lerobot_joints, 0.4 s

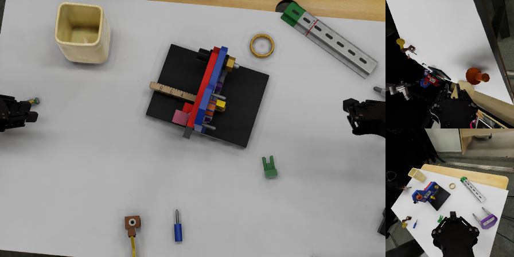R joints -6 68 -16 -110 71 37 10, 401 -228 172, 45 55 -71, 46 -82 -35, 0. L joints -41 67 83 -68 111 -10 55, 359 305 74, 20 -75 -64, 62 60 -51, 25. Camera 149 -7 1087, 20 2 -98, 10 -99 0
{"right_j1.pos": -5.7, "right_j2.pos": 67.6, "right_j3.pos": -16.4, "right_j4.pos": -109.9, "right_j5.pos": 71.1, "right_j6.pos": 37.3, "right_j7.pos": 9.8, "right_grip.pos": 0, "left_j1.pos": -41.4, "left_j2.pos": 67.3, "left_j3.pos": 82.6, "left_j4.pos": -67.9, "left_j5.pos": 110.5, "left_j6.pos": -9.5, "left_j7.pos": 54.5, "left_grip.pos": 36}

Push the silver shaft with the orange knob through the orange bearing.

{"right_j1.pos": -5.8, "right_j2.pos": 67.9, "right_j3.pos": -16.3, "right_j4.pos": -109.6, "right_j5.pos": 71.1, "right_j6.pos": 37.2, "right_j7.pos": 10.2, "right_grip.pos": 0, "left_j1.pos": -42.2, "left_j2.pos": 71.6, "left_j3.pos": 83.1, "left_j4.pos": -68.3, "left_j5.pos": 116.5, "left_j6.pos": -4.5, "left_j7.pos": 54.3, "left_grip.pos": 38}
